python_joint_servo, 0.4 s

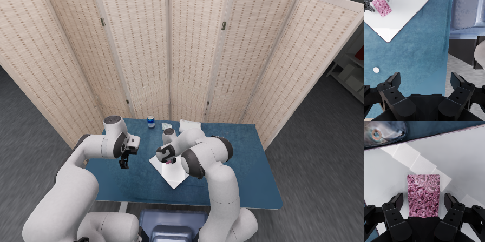R joints 23 32 5 -119 -5 150 46, 512 30 20, 0 0 -100, -85 -53 0, 70. L joints 0 -40 0 -153 0 112 45, 328 245 306, -3 -1 -100, -100 1 3, 85. Camera -128 -34 1132, 68 -1 -73, 1 -100 3
right.servo_j([0.402, 0.552, 0.089, -2.080, -0.093, 2.626, 0.794])
right.gripper.move(0.070)
left.servo_j([-0.008, -0.693, 0.002, -2.672, -0.007, 1.955, 0.788])
left.gripper.move(0.085)

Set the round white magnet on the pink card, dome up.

right.servo_j([0.388, 0.430, 0.100, -2.110, -0.071, 2.535, 0.774])
left.servo_j([0.008, -0.494, 0.028, -2.619, 0.007, 2.100, 0.820])
